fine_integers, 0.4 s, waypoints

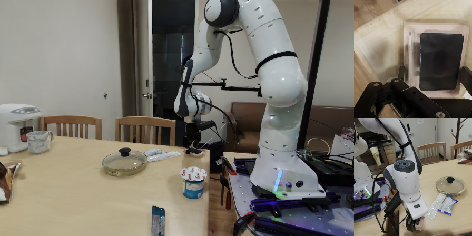R 301 -320 13, -3 2 -100, 51 86 0, 78. Camera 252 618 420, 14 -96 -23, -99 -15 2
30145,-32000,1324,-8133,-29996,-154,7776

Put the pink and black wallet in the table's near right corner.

31200,-33516,703,-8085,-30338,-58,3700
